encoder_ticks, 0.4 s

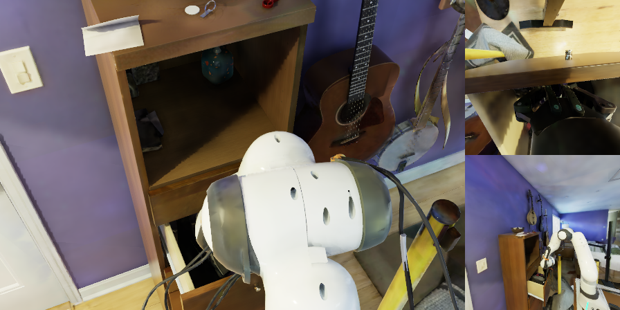R joints -9 19 -4 -144 16 162 -24, 442 -99 -5, 1 8 -100, 4 100 8, 23. Camera -107 147 1093, 62 -22 -75, -33 -94 0
1951,2268,2006,408,2234,3890,1773,23

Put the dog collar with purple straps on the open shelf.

1914,2175,1990,398,2132,3814,1570,0
